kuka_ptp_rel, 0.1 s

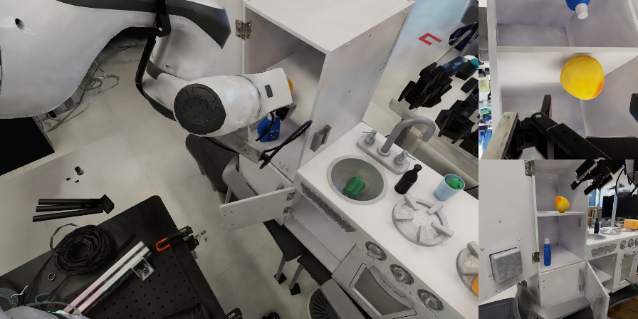R joints 14 2 4 -126 93 169 -91, 644 181 502, 69 44 -57, -45 88 14, 82. Camera 299 -251 987, 31 51 -80, 86 -52 0

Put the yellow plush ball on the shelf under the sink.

PTP_REL {A1 0.24, A2 2.22, A3 0.16, A4 1.99, A5 1.31, A6 0.41, A7 -1.26}
GRIP(81.6)
